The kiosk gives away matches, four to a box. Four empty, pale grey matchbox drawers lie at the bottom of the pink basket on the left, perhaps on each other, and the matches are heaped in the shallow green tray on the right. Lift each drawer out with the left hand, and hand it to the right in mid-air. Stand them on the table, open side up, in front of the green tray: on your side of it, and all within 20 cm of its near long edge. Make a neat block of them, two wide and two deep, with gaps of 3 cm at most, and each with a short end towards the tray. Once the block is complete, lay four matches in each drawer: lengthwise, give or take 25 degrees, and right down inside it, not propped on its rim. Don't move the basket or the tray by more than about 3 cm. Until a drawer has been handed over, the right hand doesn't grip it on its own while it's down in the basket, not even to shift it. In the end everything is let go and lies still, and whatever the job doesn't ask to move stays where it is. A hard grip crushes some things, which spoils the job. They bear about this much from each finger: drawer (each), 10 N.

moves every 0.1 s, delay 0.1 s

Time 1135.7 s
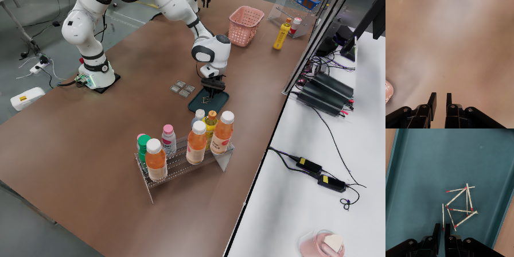C553 R543719472500600499403501525010e448583491 L531649596500600492401499487018e513548717

R499502499500500501490
R499502499500500501490
R498502500
R497502501
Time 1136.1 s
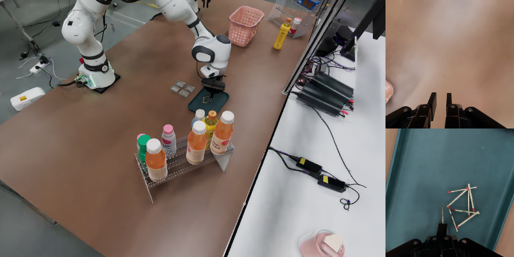C553 R543719472501600499403501525000e447583491 L531649596500600492401499487018e513548717

R497502501
R497502501
R497502501
R497502501
R497502501
R497500501
R497499501
R497491501
R497482501
R494464501501496501499
R491447503501492501499
R480446506501479501499
R469451509500467502499
R458465510500459502499
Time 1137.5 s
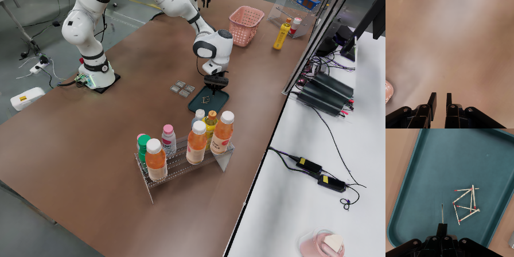C553 R544711472501600500401502512001e445580491 L531649596500600492401499487018e513548717

R450476511499456502499
R450483509499458501499
R454484507499461500499
R461484505499468500499
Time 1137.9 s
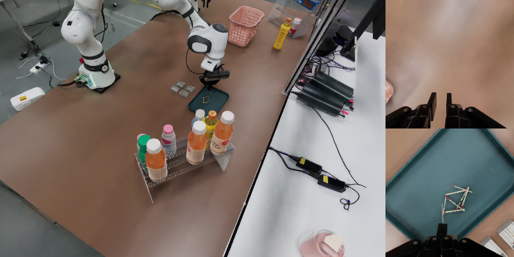C553 R536708476500600501405500469001e439574490 L531649596500600492401499487018e513548717

R467482504499474500499
R475482502498483499499
R481483501498490499499
R484484500498495499499
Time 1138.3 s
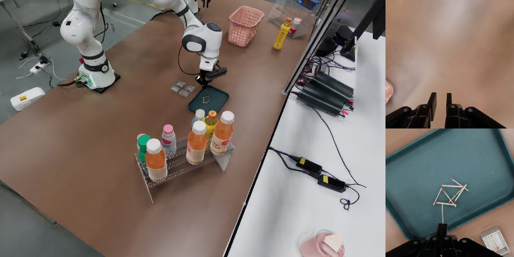C553 R530707477499600502415500448001e436570489 L531649596500600492401499487018e513548717

R486484499498497499499
R487484499498497499499
R487484499498498499499
R488485499
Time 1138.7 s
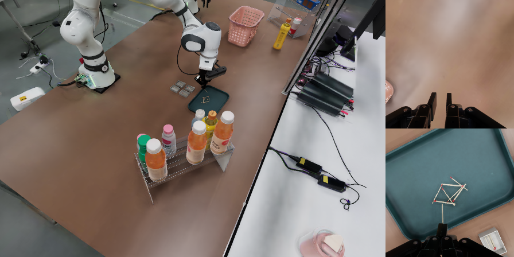C553 R529707477499600501417500445001e435569489 L531649596500600492401499487018e513548717

R491487499
R494491500
R498496500
hold
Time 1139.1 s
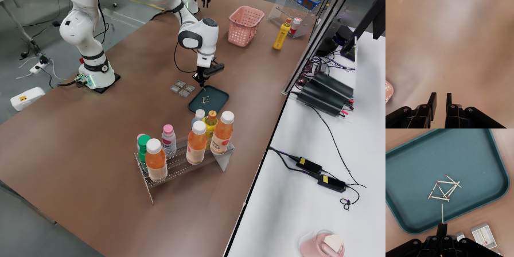C553 R526703477500600500417500444001e431566488 L531649596500600492401499487018e513548717

R503503501
R503503500
R504503500
R504503500
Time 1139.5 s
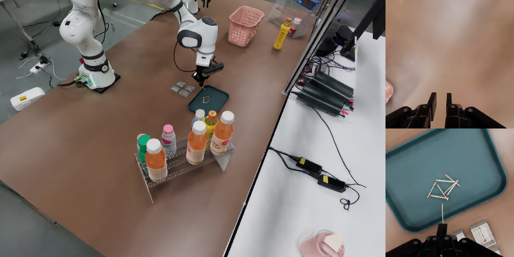C553 R525702477500600500417500445001e430566488 L531649596500600492401499487018e513548717

R504503500
R503503500
R503503500
R503503500
R503503500
R504502500
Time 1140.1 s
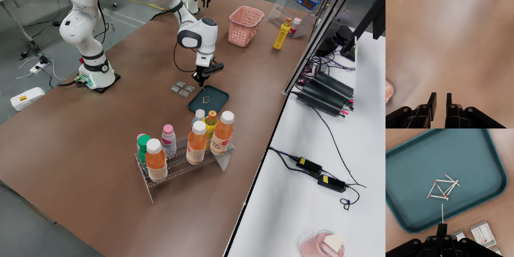C553 R525703477500600500417500445001e431566488 L531649596500600492401499487018e513548717

R504501500
R503500500
hold
hold
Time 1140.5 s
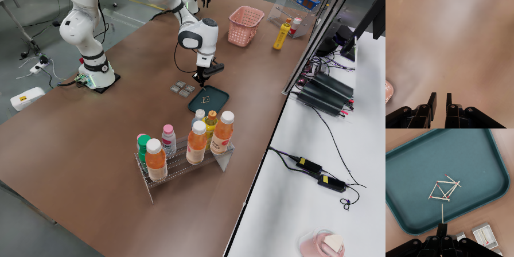C553 R526703477500600500417500445001e431567488 L531649596500600492401499487018e513548717

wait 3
R481499504501494502499
R464500507502489504499
R440500512504482505499
R422497515505478506499
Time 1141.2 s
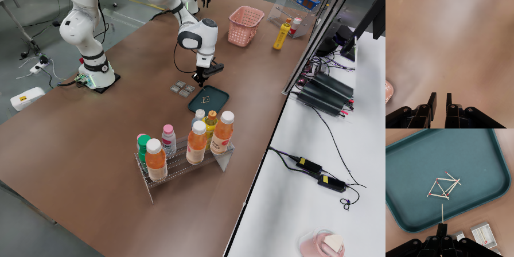C553 R524705479498600500420499441001e431566488 L531649596500600492401499487018e513548717

R410491516507476506499
R406487517508476505499
R412489516508478503499
R419494515508480502499
